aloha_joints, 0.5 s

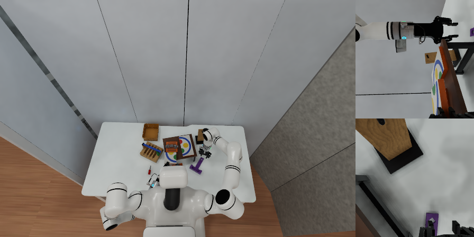R joints 69 88 -155 -49 92 66 56, 399 -195 65, 0 0 -100, -41 -91 0, 36. L joints 17 -116 160 64 -43 60 117, 292 58 160, 91 -41 0, 0 0 -100, 11. Camera -158 -34 1384, 55 3 -83, 4 -100 -1
[0.289, -2.032, 2.792, 1.121, -0.757, 1.054, 2.045, 0.18, 1.210, 1.543, -2.704, -0.854, 1.608, 1.144, 0.974, 0.57]

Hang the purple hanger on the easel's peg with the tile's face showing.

[0.289, -2.032, 2.792, 1.121, -0.757, 1.054, 2.045, 0.00, 1.218, 1.641, -2.701, -0.685, 1.618, 1.133, 0.948, 0.55]
